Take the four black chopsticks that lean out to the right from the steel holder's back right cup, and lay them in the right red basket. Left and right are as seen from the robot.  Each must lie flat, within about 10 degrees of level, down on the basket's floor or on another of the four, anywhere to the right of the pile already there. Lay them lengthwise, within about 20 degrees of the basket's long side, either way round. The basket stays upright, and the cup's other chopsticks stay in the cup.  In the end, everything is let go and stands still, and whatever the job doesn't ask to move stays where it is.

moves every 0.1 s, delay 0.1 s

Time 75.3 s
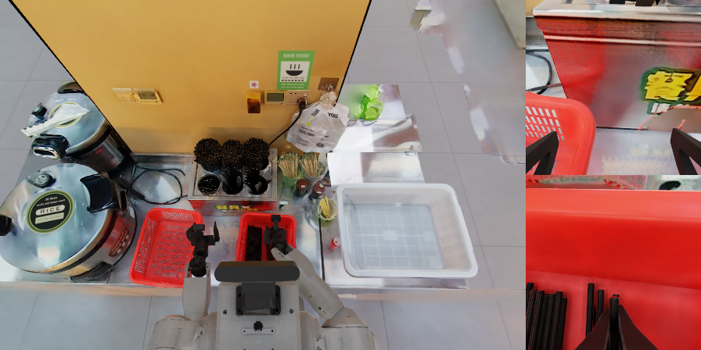C564 R509851347487580558599513504006e581810228 L434818345498538593600499502089e443804187

R498507501e485504493
R496507498499501500500
R495504497
hold
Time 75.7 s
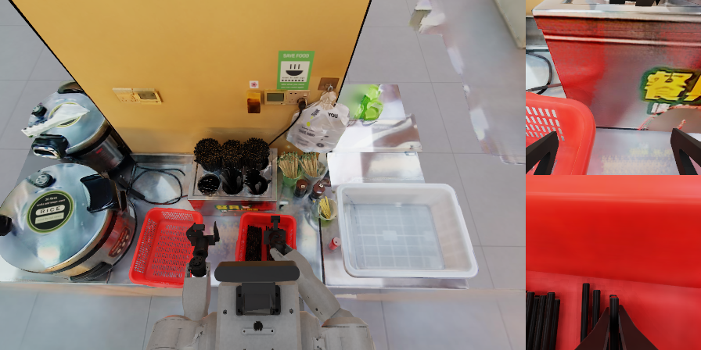C564 R509854346489581558599511503006e578811226 L434818345498538593600499502089e443804187

hold
hold
R500498501500500500514
R500497501500500500510
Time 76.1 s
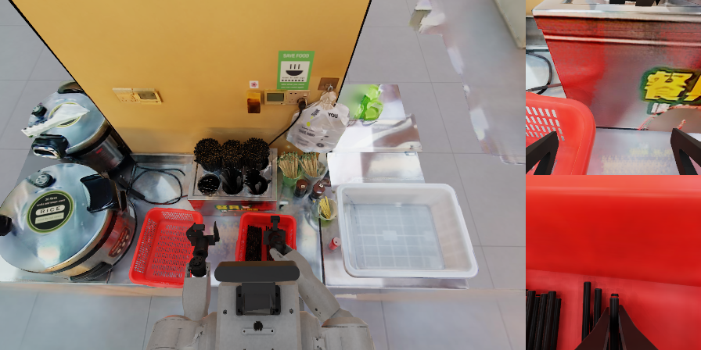C564 R509854346489581558599511503008e577811226 L434818345498538593600499502089e443804187

R502483503503497500505
R505469505505495500500
R510451507508493501525e519494499
R515442509510492501525e524493501
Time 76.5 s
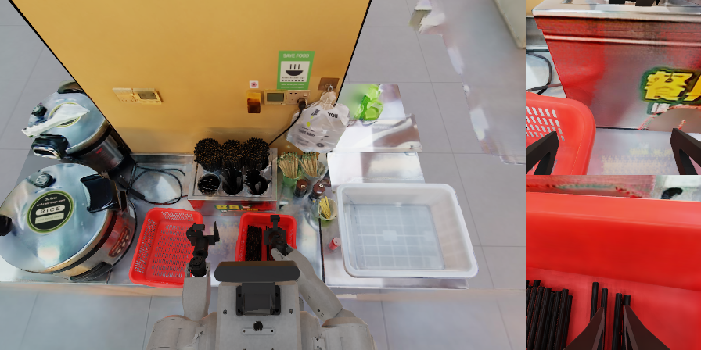C564 R508849346487579559599511507016e579810226 L434818345498538593600499502089e443804187

R523441505512498500515
R529446499513503499500
R535456493513509500500
R540462491513513500500
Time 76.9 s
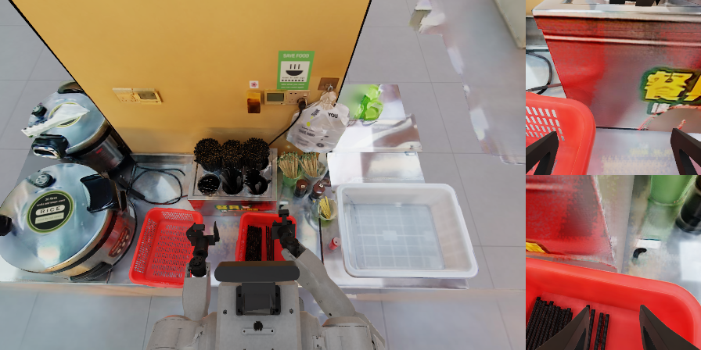C564 R519823350485567573599510511040e589807223 L434818345498538593600499502089e443804187

R525481492507509500500e499497475
R506496494e493501487
R496502498
R497500500
